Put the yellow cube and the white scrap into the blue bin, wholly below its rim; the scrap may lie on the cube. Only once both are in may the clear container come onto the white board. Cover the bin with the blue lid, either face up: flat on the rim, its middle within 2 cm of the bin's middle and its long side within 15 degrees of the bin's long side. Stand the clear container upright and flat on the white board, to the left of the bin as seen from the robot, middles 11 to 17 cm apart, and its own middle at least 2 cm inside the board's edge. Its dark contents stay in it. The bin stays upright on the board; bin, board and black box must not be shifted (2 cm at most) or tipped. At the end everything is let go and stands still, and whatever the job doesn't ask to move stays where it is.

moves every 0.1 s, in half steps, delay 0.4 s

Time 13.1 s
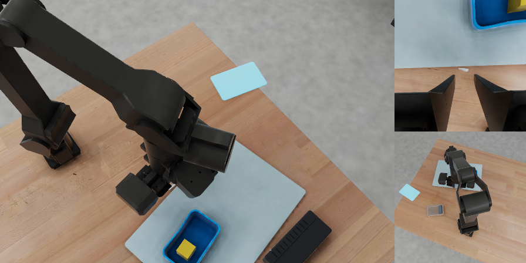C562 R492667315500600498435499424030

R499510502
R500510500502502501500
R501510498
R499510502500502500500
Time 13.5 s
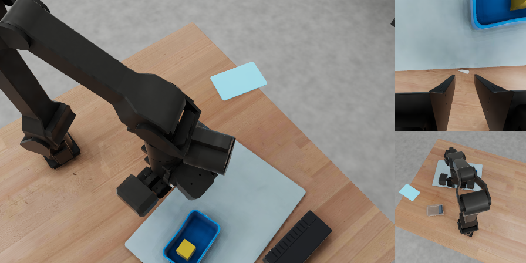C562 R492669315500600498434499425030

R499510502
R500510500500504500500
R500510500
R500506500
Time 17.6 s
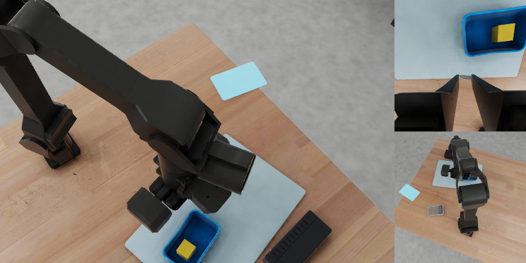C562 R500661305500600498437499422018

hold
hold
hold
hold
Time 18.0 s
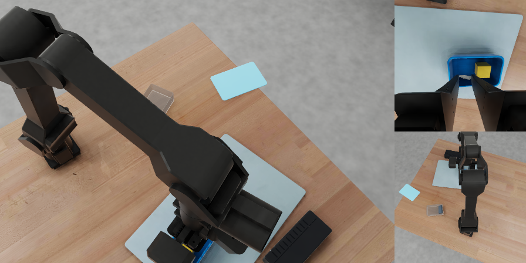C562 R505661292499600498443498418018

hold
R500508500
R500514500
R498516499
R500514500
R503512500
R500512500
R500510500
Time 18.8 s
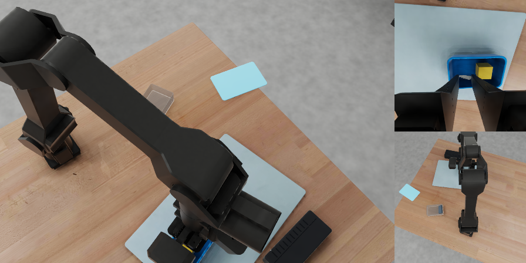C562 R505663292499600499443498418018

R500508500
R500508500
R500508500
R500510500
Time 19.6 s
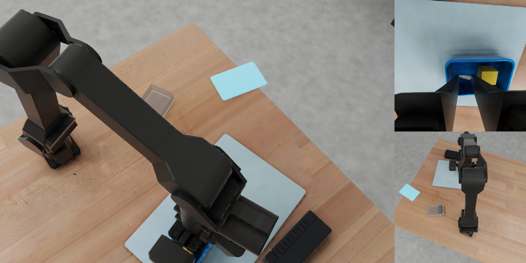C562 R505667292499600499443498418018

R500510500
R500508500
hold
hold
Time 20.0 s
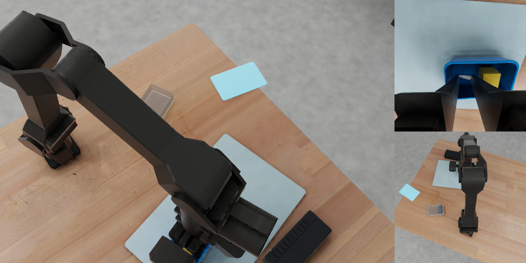C562 R505669292499600499443498418018

hold
hold
R500500500501502498514
R500500500501502498509
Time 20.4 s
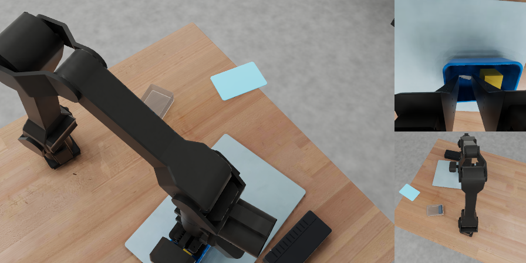C562 R505670292499600499443498418018

hold
R500500500500500500495
hold
hold
hold
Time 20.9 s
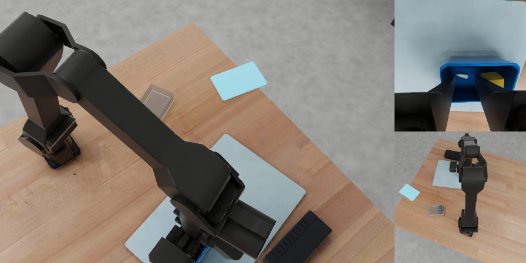C562 R505670292499600499443499418027

hold
R500488500
R499476502
R500468500
R500472500
R500472500500500500540
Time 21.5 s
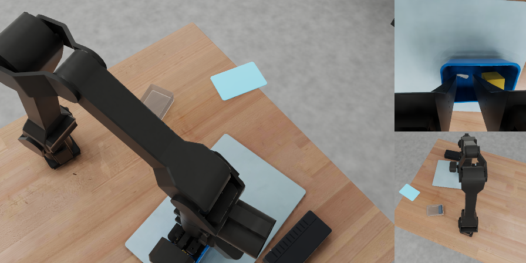C562 R505670292499600499443499418025

R500470500500500500540
R500470500500500500540
R501474498498500499525
R500488500500500500512
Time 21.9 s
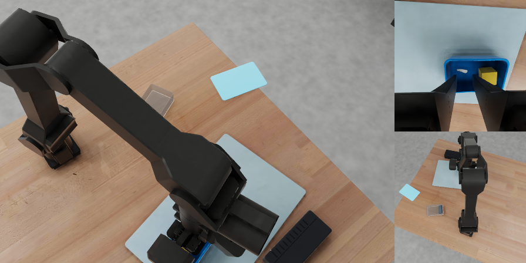C562 R505665292499600499443499418032

R501494498
hold
hold
hold
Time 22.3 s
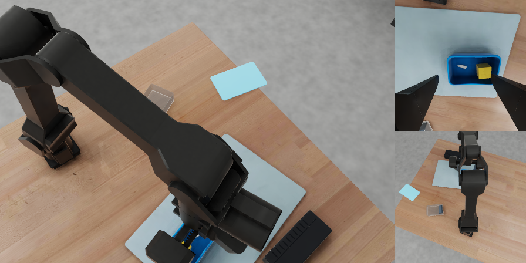C562 R505660292499600499443499418084

hold
R507502508500496500500
R522504524500488500500
R543504550498478499500
R563506577500466500500
R573508602500456500500
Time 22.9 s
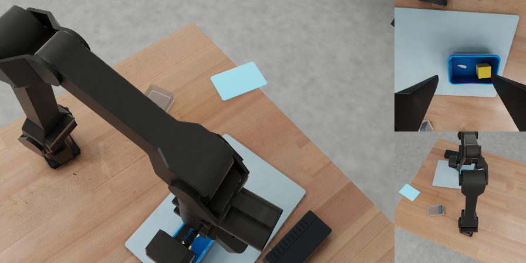C562 R505659292499600499443499418084

R574512628500450500500
R568514650500446500500
R557516667500444500500
R543516677500442500500
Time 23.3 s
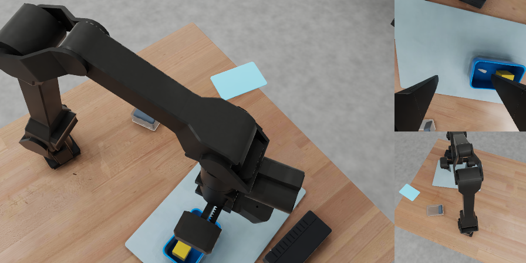C562 R515660304500600499459499409084

R523516677498444499500
R506516669500448500500
R492516654500454500500
R486514629501460498500
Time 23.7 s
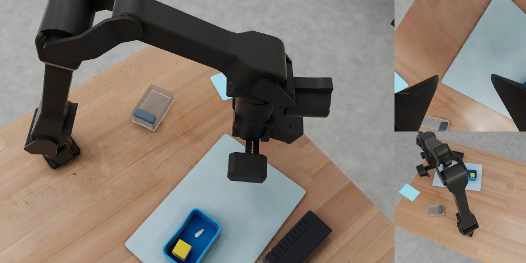C562 R528663334500600499496499400084

R483512597500470500500
R487506558500482500500
R496502522500494500500
hold
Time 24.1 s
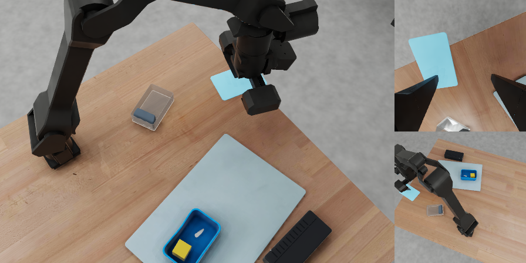C562 R529667366501600499531498405084

hold
hold
hold
hold
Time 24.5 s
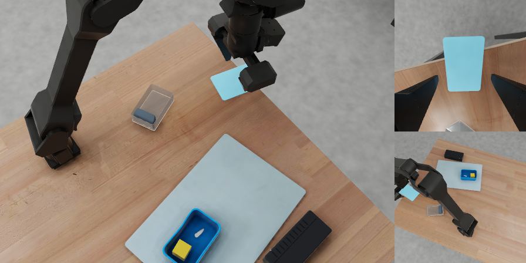C562 R527668376501600499541499409084

R500504500
R502510501
R500512500
R499510502
R499508502
R500510500
R500510500
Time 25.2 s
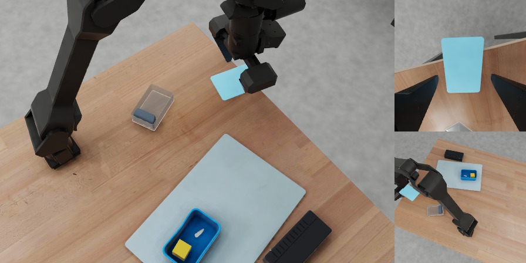C562 R527669376501600499541499409084

R500508500
R499510502
R500510503
R500510500
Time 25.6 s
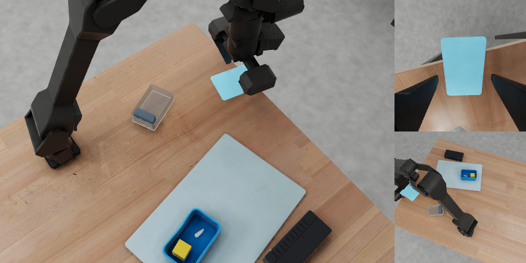C562 R527671376501600499541499409084

R500508500
R499508502
R499506502
R500504500500498500476
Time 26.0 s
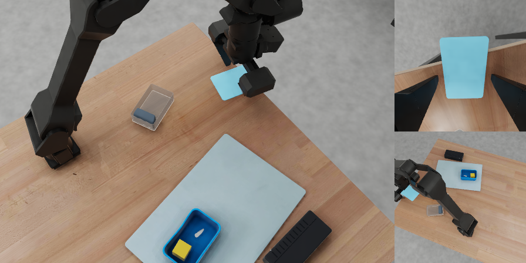C562 R527673376501600499541499409084

R498502499500498500476
R500500500500500500488
R500500500500500500495
R500500500500500500495
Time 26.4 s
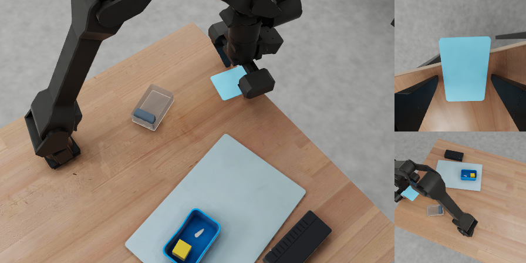C562 R527674377501600499541498409079

R498502499500500500495
R500500500500500500505
hold
hold
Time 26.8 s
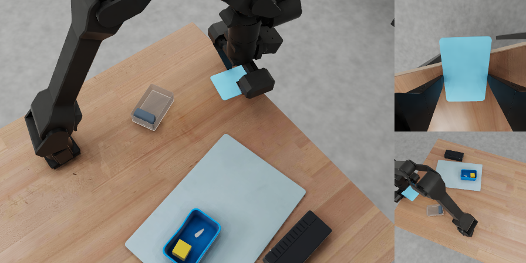C562 R527674377501600499542499409067

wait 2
R500478500
R500434500
R498420499
R500450500
R502486501
hold
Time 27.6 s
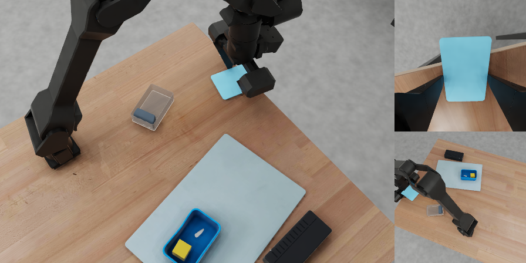C562 R527672377501600499542499409067

hold
hold
hold
hold
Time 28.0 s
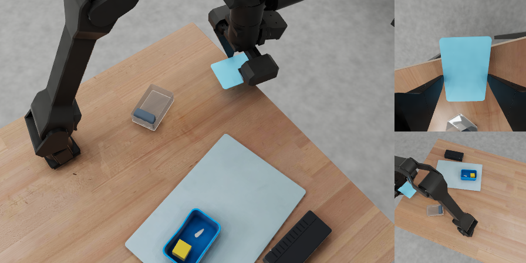C562 R527663377501600499541499409067

hold
R500500497
R503500482500498500500
R508500466500494500500
R512500447500492500500
R513498432498492499500
R514496418498490499500
R511498406497486500500
R506496395498486499500
R499498387500484500500
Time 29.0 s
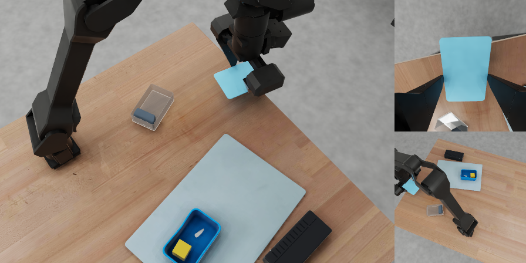C562 R528663371501600499544499410067

R491498381500484500500
R484496378497482500500
R476498382497482500500
R467498383497482500500
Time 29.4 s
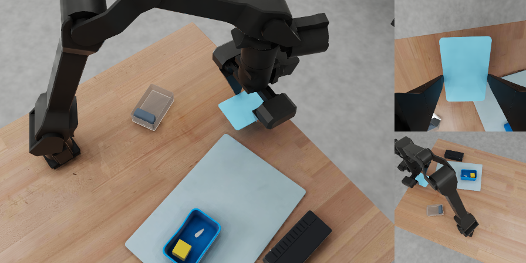C562 R530662350501600499553498415067

R459500387499482502500
R454498391498482499500
R448498399498482499500
R445500409499484502500
